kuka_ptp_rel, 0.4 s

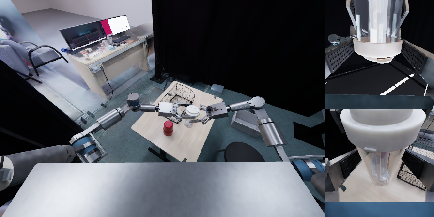R joints 129 -58 -109 -67 96 87 -77, 463 -177 269, 11 86 -51, 99 -12 0, 73. L joints -121 -98 136 -58 -105 49 -89, 463 -187 329, -3 -100 -8, 100 -3 -1, 84. Torso joints 24. Base. Camera 53 -2 876, 62 1 -78, 0 -100 -1

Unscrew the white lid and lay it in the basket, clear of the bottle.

R: PTP_REL {A1 -2.33, A2 0.84, A3 1.13, A4 -3.48, A5 -0.56, A6 -2.68, A7 2.72}
R: GRIP(32.3)
L: PTP_REL {A1 2.28, A2 2.51, A3 3.13, A4 -6.51, A5 0.97, A6 -6.44, A7 -3.36}
L: GRIP(42.9)
